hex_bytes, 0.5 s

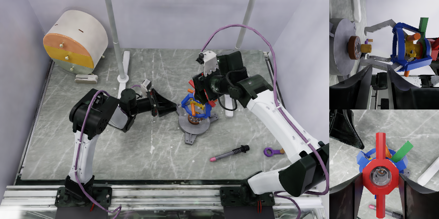R 164 713 498, -44 70 57, 80 1 60, 56. L 63 846 515, 95 2 30, 1 -100 3, 26. Camera 954, 3 86 51, 100 -4 0

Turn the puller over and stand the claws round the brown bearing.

80E7EF7E98028137EED367FA7D986C800800800B60
